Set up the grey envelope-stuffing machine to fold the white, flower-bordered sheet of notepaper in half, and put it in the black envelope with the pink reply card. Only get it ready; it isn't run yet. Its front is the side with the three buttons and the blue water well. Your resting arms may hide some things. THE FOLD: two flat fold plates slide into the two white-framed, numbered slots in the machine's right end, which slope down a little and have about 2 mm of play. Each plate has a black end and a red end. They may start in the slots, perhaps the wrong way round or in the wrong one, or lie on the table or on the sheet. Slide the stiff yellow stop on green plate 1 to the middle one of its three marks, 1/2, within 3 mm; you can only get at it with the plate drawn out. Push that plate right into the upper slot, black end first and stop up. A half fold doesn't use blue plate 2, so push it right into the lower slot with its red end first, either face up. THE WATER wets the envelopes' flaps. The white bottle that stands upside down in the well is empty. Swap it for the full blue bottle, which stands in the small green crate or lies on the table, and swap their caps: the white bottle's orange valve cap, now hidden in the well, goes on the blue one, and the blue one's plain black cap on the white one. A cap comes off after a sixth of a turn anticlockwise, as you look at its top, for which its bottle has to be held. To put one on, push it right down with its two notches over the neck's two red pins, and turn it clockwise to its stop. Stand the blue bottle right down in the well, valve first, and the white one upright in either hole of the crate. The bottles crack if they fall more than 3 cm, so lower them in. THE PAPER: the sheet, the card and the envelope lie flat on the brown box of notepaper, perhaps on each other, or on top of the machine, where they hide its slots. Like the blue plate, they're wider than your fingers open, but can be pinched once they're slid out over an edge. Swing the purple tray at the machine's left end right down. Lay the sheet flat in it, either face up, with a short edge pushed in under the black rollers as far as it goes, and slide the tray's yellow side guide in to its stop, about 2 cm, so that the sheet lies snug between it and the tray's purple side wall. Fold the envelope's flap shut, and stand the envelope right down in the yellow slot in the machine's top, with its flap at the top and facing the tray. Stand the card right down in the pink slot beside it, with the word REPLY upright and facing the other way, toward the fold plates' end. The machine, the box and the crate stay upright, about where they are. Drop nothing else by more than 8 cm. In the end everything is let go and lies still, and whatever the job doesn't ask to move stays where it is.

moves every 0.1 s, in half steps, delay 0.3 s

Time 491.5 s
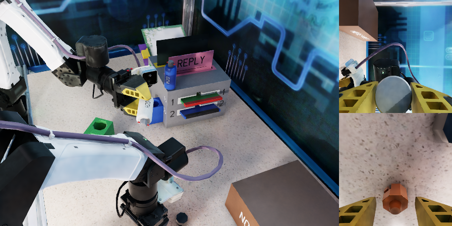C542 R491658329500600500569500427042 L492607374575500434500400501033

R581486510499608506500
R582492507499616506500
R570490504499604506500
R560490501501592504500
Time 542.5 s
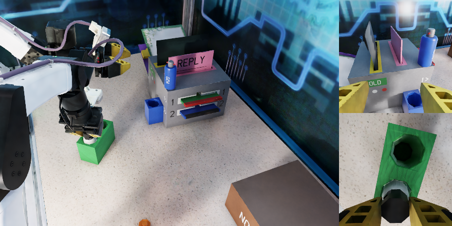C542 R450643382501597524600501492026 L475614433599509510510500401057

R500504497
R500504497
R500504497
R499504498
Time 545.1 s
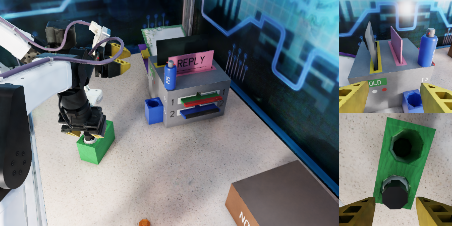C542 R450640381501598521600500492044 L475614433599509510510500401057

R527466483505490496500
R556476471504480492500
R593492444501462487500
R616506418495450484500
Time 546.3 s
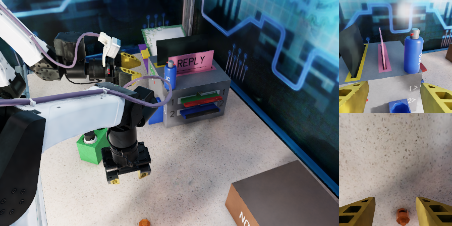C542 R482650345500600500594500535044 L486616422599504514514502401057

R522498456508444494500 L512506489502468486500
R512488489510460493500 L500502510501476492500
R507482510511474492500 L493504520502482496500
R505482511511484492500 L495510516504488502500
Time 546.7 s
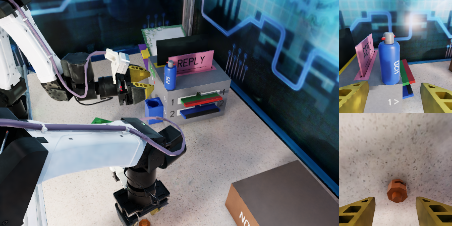C542 R489656327497600495580505560044 L492617411597494525525501403057

R504482509510488493500 L498518511505492506500
R503482508508492494500 L500524507506494508500
R502484506506494495500 L501524504506496508500
R499490506506496498500 L501522502503498508500
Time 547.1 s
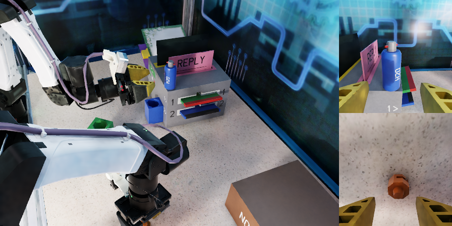C542 R490656327499600496574503567044 L491615413595490530530498405057

R498496504 L500512500
R498500504 L499506498
R497502502 L500508500
R497502502 L500508500
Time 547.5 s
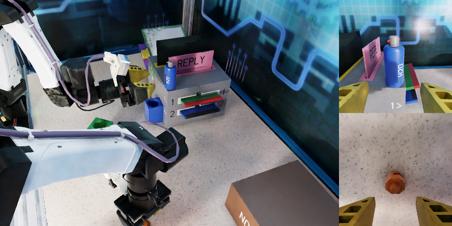C542 R490653328502600499572499570044 L491617413594491532532500405057

R497502502 L500506500
L500506497
L500506497
L500506497
L500506500
hold
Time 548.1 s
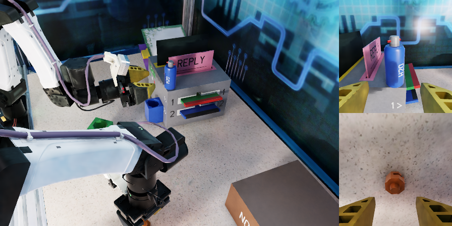C542 R490653328501600500572499570044 L491617414594491532532500405057

hold
hold
hold
hold
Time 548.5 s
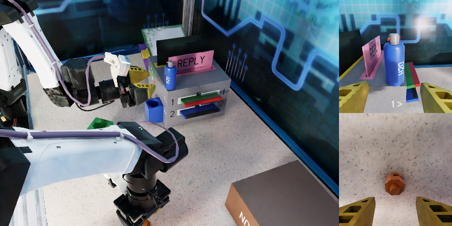C542 R490653328501600500572499570044 L492617414594492532532501405057

L511504505
L524508509498500504500
L535512514496500505500
L545512517495500506500
L533510508495504504500
L522508499497504502500
L519506496498506501500
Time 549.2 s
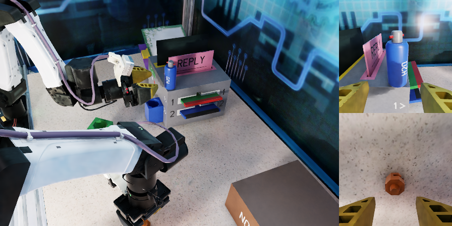C542 R490653328501600500572499570044 L495618416594494535535501406057

L526502498
L531498502
L532496504
L532496504
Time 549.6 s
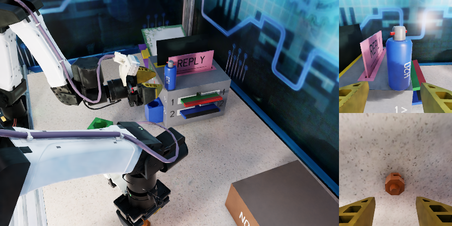C542 R490653328501600500572499570044 L497620417594497534534501406057

L531498502
L532498504
L532498504
L532496504
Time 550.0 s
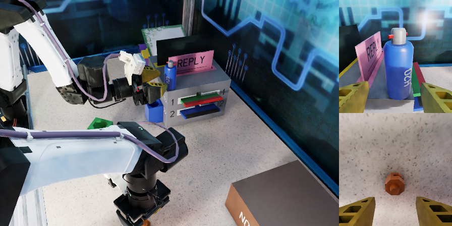C542 R490653328501600500572499570044 L501620418594496534534501406057

L532498504
L524500499
L518500497
L512500496
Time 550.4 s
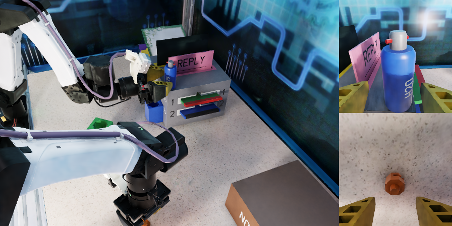C542 R490653328501600500572499570044 L504619420594496534534501406057

L512498496
L512496496
L512496496
L509498498
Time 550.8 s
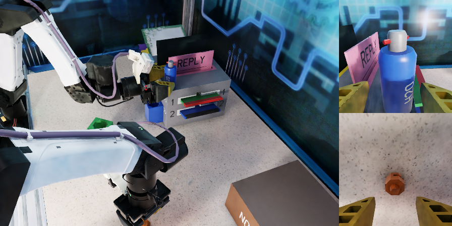C542 R490653328501600500572499570044 L505620420594497534534501406057

L504500499
hold
hold
hold
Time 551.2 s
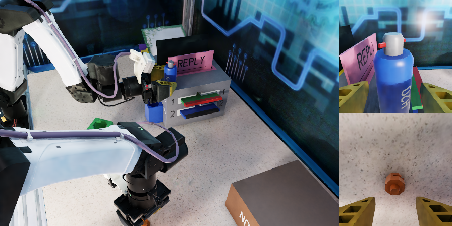C542 R490653328501600500572499570044 L506620419594497533533501406057

hold
R500502500500530500500
R500506500500558500500
R500510500500586500500
R500512500500604500500
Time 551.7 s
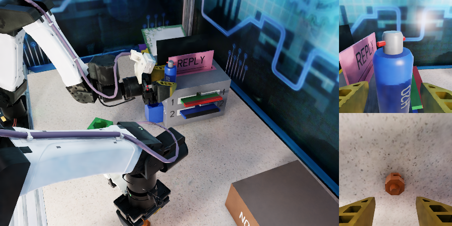C542 R490653328501600500573499568044 L506620419595497532532500405057

R500512500501612502500
R500514500501618502500
R500516500500620503500
R501516502500622503500
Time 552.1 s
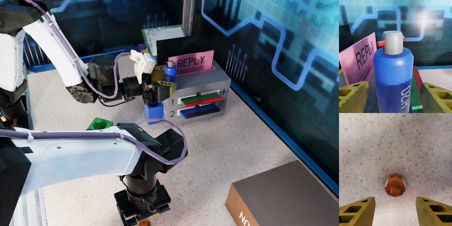C542 R490654328501600501595499530044 L506620419595497532532500405057

R501516502500622503500
R501518502501622502500
R501518502500622500500
R502518503500622500500
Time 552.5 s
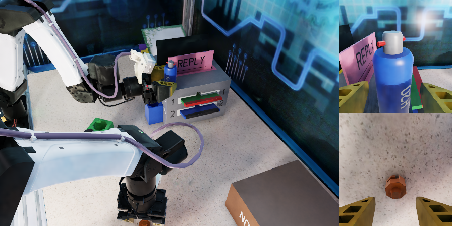C542 R490656328501600500597499474044 L506620419595497532532500405057

R505516504500622500500
R504518502500622500500
R503518500500622500500
R503518500501622502500
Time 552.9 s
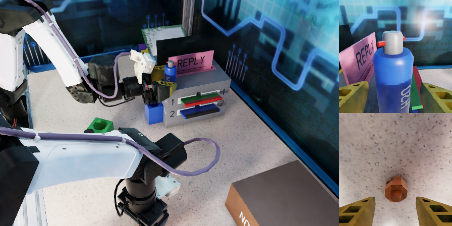C542 R490657328501600500566500425044 L506620419595497532532500405057

R504518502501622502500
R504518502500624500500
R502518503500624500500
R503518500500624500500
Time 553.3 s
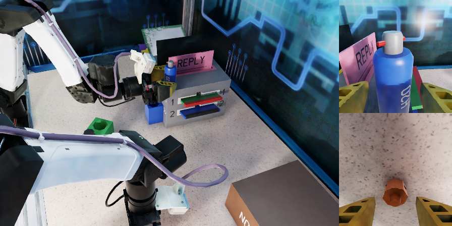C542 R490659328501600501514501401044 L506620419595497532532500405057

R503516500500618500500
R503516500498612501500
R503514500498580501500
R502512499498550501500
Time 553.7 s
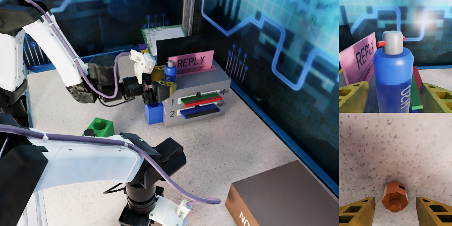C542 R490661328501600501457502410044 L506620419595497532532500405057

R502508499498526501500
R500508497497512500500
R500508497497506500500
R502506496
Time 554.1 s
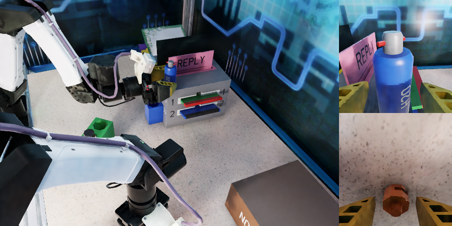C542 R490662329501600502431502428044 L506620419595497532532500405057

R500506497
R500504497
hold
hold
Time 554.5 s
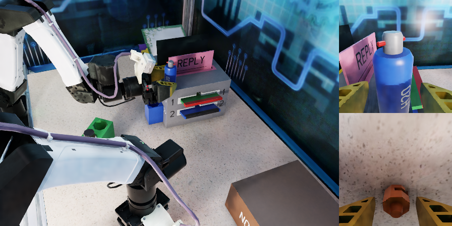C542 R490662329501600501428502430044 L506620419595497532532500405057

hold
R500500497498498501460 L500498500499500498460
R500500497498498501460 L500498500499500498460
R500500497498500501475 L500500500500500500461
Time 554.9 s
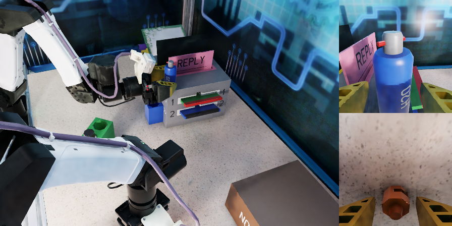C542 R490662329501600501428501430044 L506620419595497532532500405057

R499500498500500500475 L500500500500500500467
R499500498500500500475 L500500500500500500467
L500500500500500500467
hold
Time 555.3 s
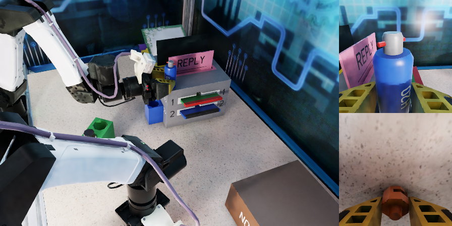C542 R490662329501600501428501430026 L506620419595496532532500405034

hold
R499478498 L500484500
R499454498 L500470500
R499434498 L500454500
R503412500 L498442501
R503400490491478502490 L490446473507504502490
R498396474478456507490 L483456446514510502490
R494378458463424517490 L475476415526516508490
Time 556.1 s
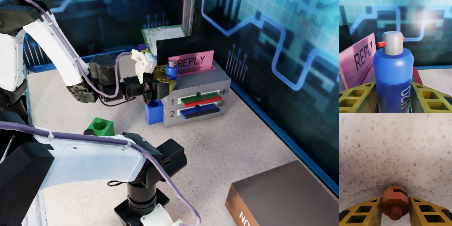C542 R490659328499600499428499430026 L507619419595498532532501405034

R489362444452400525490 L467492388537520513490
R501358474464390522490 L457498383542520514490
R510360503479388515490 L450502391547518513490
R516368543505400504490 L441506399548518512490
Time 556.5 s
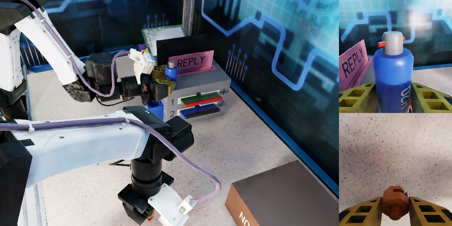C542 R493642328498600491449491415026 L506616407597497523524508403034

R521378569524414495490 L439502403549516509490
R508382588541430495490 L441498417546514506490
R494384604553440498490 L445492429541512502490
R469378610564450503490 L461488467530506500490
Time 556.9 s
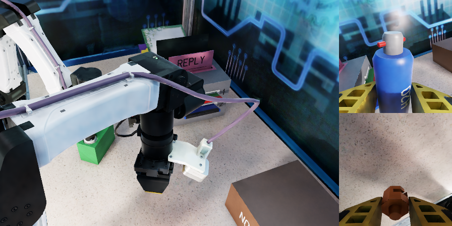C542 R499621336505600492494493400026 L500619386600500508508530405034

R450372611570456508490 L472484496519498499490
R438382595565464512490 L482482513510496497490
R437396581558470515490 L483480517506494498490
R449448559538478514490 L486480518503494498490
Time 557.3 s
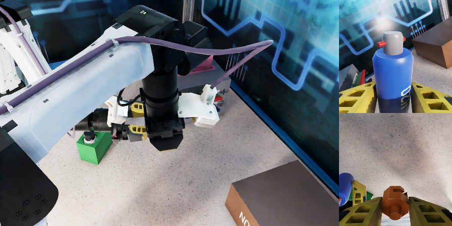C542 R500602351508597523519521404026 L494621374600501499499544410034

R465486548525486511490 L485480516
R476514542515490507490 L488482514
R488520544514492502490 L493488510
R494496539519496496490 L496496505
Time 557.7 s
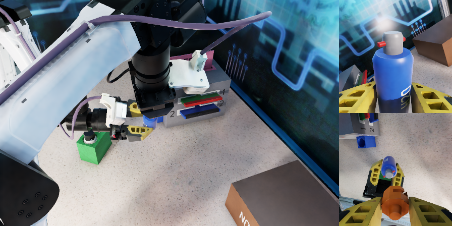C542 R493593359498591541526540412026 L494620376600501501501546411034

R496476532522496493490 L498504501
R499466526521498492490 L499506498
R495460521520498493490 L500504500
R493462518518498494490
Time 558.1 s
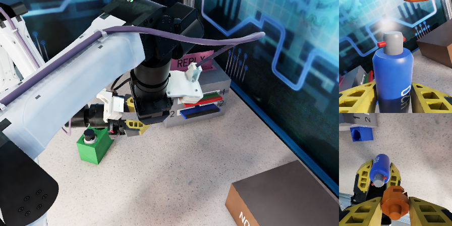C542 R492601362494592538526539412026 L493618377600499503503546411034

R492462516518498494490
R492464513516498495490
R494468509514498495490
R496478505508500497490
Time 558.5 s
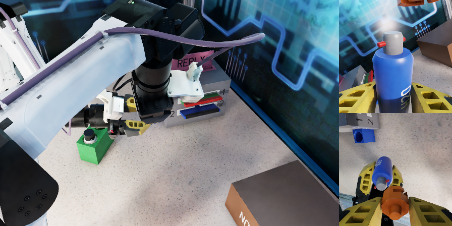C542 R492600364495591541527541413026 L493618377600499503503546411034

R500490503
R502496503
R504496502
R504498502
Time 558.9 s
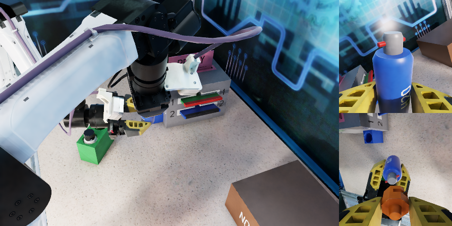C542 R491597364496589546528545415026 L493618377600500503503547412034

hold
R502506499
R502506499
R502506499
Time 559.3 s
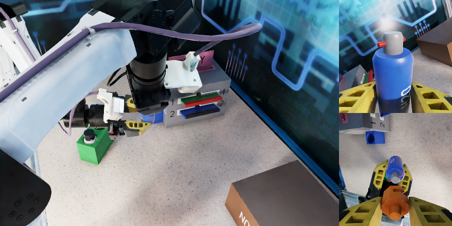C542 R491595365497588547528546416026 L493618377600500503503547412034

R502504499
R500504500
R500504500
R501512504
R497520510
R497526512
R497532512498498501490
R497530510
R499524508
R496520508
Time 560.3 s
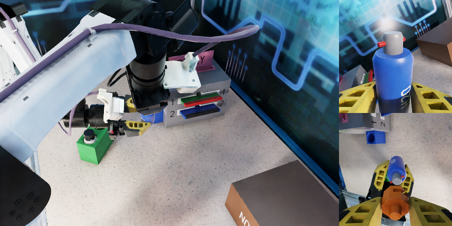C542 R491598366496588546528546416026 L493618377600500503503547412034

R496518508
R496514505
R498508501
R498504497
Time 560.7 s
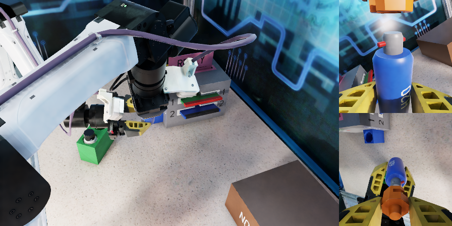C542 R490601368495589546529545416026 L493618377600500503503547412034

R496502495
R497502492
R497502492
R498500494
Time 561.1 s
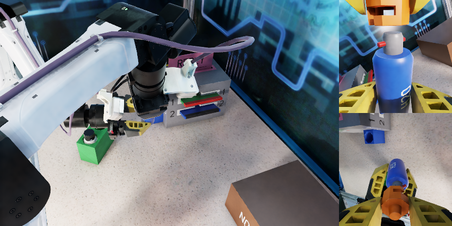C542 R491602369495588546529546416026 L493618377600500503503547412034

R499498496
hold
hold
hold
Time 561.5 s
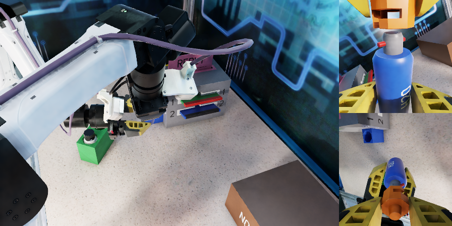C542 R490602368495588547529546416026 L493618377600500503503547412034

hold
hold
hold
hold
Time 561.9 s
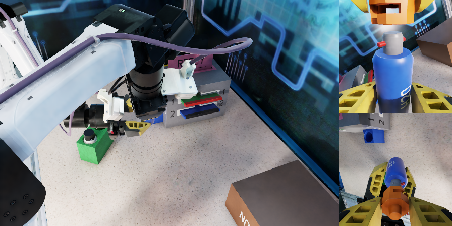C542 R490602368496588547529546416026 L493618377600500503503547412034

R500504503
R501508504
R499512506
R500512507
R502506506
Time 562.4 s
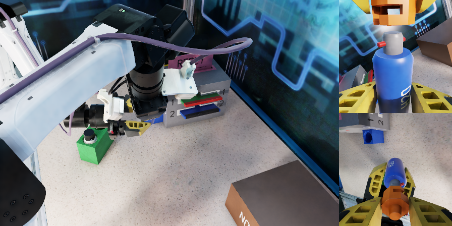C542 R490603368496589546529545416026 L493618377600500503503547412034

R501502504
R501506504
R500512507
R499514508500494497490
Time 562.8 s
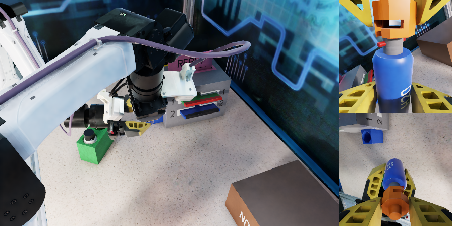C542 R490604369496589546529545416026 L493618377600500503503547412034

R498516507499490496490
R496516508498498501490 L502496499
R497516510499508506490 L502494499
R498512507499508508490 L502494499
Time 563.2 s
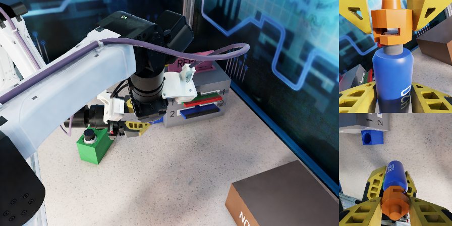C542 R490606370496588546530545416026 L492619377600501503502547412034

R496508505499506506490 L502494499
R498506504 L502494499
R498506504 L502494499
R498506504 L502494499
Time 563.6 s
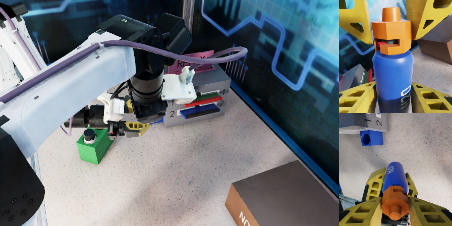C542 R490607370497589546527546415026 L492619377600501503502547412034

R498506504 L502494499
R498506504 L502494499
R497504502 L502494499
R497506502 L502494499
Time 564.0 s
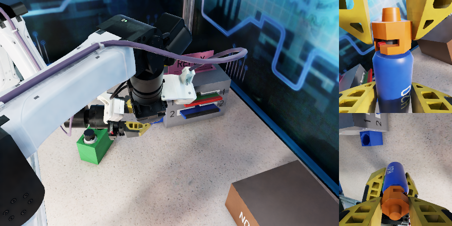C542 R490607370497589546526546415026 L492619377600501503502547412034

R497504502 L502494499
R497504502 L502494499
R498504501 L502496499
R498504501
hold
R498504501
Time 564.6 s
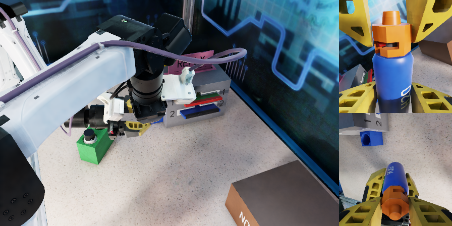C542 R490607371497588547526546415026 L492619377600501503502547412034

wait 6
R498502501498516511490
R498502501497530520490
R498500501497544527490
R497500502497550530490
R497500502495558534490
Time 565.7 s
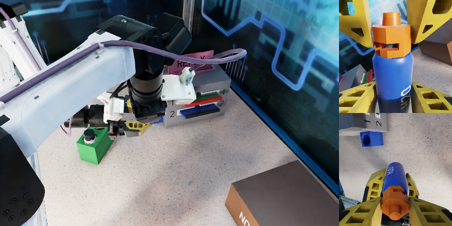C542 R490607371497588547521546414026 L492619377600500503502547412034

R498498504494562536490
R500498503495570541490
R498498501495576544490
R498500501494580546490
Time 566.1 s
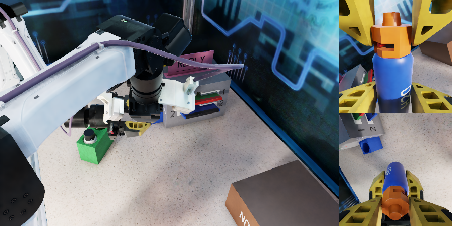C542 R490607371497588547492546412026 L493618377600500503503547412034

R498498501493580548490
R498498501493578545490
R498500501493574545490
R497500500494554532490
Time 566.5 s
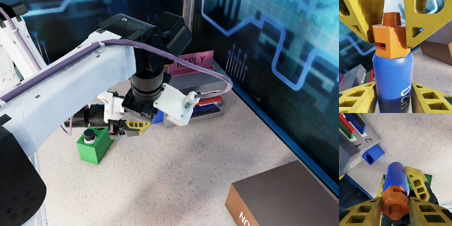C542 R491606371497588547452540422026 L493618378600500504503547412034

R496500498495534521490
R496500498497518512490
R496500498498510507490
R497490492498502504490
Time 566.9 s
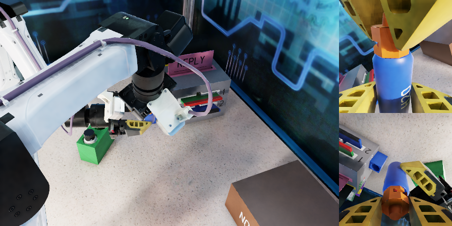C542 R491606372496588546427529438026 L493618378600500504504547412034

R498478487497494500490
R498478487
R499482488 L499506498
R499490488 L497512500
R500492490 L498516501504500505490
